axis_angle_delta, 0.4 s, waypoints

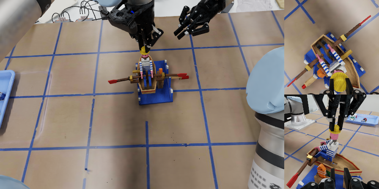R 682 -136 222, -46 78 -43, 86 50 0, 19. L 607 -8 246, -12 -4 -99, 60 80 -10, 23. Camera 226 -16 698, 41 4 -91, -2 -100 -5

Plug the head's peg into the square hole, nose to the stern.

right position: 0.0 0.0 0.0; rotation: 0.81 0.23 0.54 0.2; gripper: 1.9
left position: 0.0 0.2 -0.2; rotation: 0.08 0.00 1.00 14.9; gripper: 0.0
